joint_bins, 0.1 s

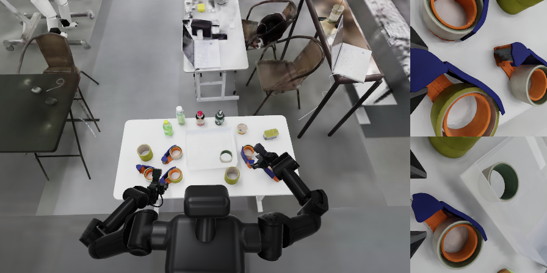R joints -35 -54 52 -85 -30 33 37, 499 -285 94, 32 46 -83, 82 -57 0, 65. L joints 14 54 -18 -117 68 38 32, 350 288 56, 54 -7 -84, -12 -99 0, 43. Camera -100 -17 1474, 49 3 -87, 3 -100 -2

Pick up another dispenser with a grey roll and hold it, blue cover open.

128 132 129 135 130 124 128 152 128 128 128 128 128 128 128 0
